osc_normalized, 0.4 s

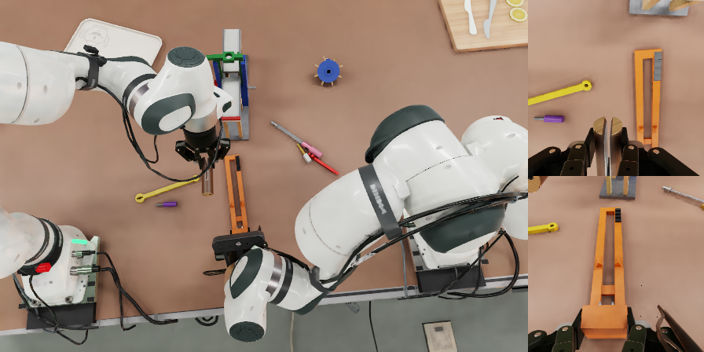R 0 32 29, 71 4 -71, 5 -100 0, 45. L 171 101 139, -23 3 -97, -3 -100 -3, 30. Camera -210 -24 1088, 33 -2 -94, -9 -100 -1

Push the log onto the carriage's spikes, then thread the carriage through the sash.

[0.000, 0.000, 0.000, 0.000, 0.000, 0.000, 0.90, -0.111, -0.213, -0.236, 0.005, -0.001, 0.058, 1.00]
